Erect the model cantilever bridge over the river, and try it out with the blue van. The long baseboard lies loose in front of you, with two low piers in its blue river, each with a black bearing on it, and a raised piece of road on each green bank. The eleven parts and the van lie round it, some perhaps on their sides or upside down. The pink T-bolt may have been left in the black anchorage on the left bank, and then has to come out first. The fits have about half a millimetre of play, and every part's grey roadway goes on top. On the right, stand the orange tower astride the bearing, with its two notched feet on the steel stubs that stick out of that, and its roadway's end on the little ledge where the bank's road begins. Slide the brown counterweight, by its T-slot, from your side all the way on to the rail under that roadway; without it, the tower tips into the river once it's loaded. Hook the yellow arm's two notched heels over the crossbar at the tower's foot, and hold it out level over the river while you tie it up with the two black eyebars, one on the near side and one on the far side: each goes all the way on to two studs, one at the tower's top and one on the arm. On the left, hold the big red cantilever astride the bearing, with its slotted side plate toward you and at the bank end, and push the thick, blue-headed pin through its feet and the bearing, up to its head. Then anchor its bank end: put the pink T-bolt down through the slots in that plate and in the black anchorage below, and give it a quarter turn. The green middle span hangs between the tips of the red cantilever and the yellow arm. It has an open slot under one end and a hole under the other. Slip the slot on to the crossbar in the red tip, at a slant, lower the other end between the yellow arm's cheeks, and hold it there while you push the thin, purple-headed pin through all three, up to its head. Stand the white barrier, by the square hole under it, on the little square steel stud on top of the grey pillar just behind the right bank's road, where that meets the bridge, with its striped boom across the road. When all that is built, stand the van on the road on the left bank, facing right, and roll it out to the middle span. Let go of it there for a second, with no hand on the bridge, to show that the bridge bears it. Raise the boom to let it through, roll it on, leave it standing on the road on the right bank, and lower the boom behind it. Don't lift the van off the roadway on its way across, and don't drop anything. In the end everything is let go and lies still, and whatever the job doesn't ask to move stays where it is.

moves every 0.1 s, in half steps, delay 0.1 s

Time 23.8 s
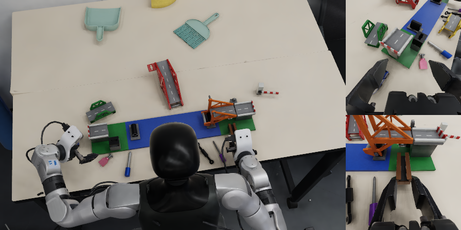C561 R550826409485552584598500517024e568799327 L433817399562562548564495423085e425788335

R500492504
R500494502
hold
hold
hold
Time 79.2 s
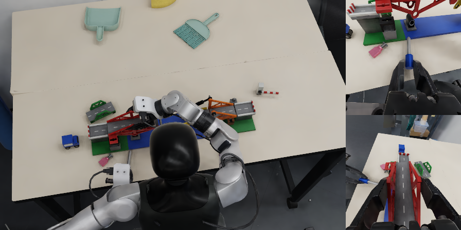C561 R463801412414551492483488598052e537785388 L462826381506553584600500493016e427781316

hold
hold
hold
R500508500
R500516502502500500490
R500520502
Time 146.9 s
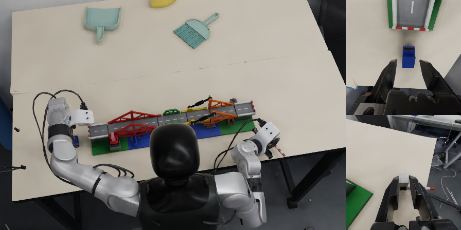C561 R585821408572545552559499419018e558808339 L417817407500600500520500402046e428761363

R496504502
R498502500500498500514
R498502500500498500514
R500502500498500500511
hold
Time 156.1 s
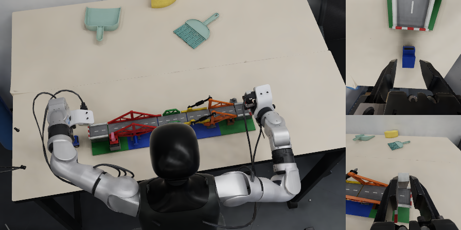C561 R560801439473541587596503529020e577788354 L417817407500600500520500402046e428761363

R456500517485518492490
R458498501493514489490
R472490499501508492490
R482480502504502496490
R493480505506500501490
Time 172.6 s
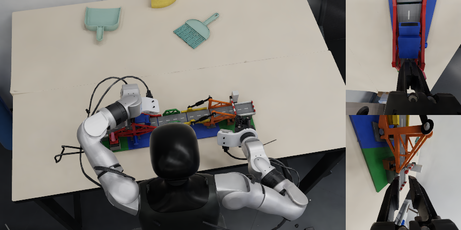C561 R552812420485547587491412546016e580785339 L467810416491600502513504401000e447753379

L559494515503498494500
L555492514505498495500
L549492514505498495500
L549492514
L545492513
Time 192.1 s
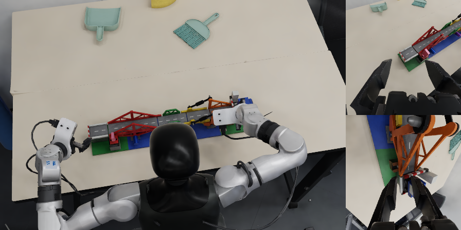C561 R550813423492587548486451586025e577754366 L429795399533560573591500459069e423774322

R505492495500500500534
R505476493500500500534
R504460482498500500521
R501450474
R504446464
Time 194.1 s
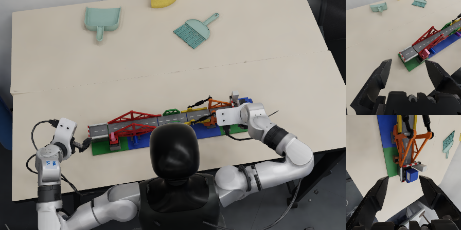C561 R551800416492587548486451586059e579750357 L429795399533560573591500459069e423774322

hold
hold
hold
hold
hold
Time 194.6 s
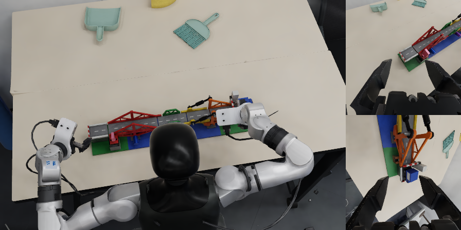C561 R551800416492587548487451586059e579750357 L429795399533560573591500459069e423774322

hold
hold
hold
hold
hold
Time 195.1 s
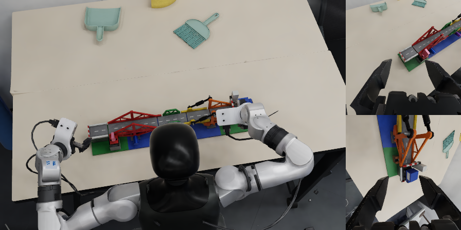C561 R551800416492587548487451586059e579750357 L429795399533560573591500459069e423774322

done
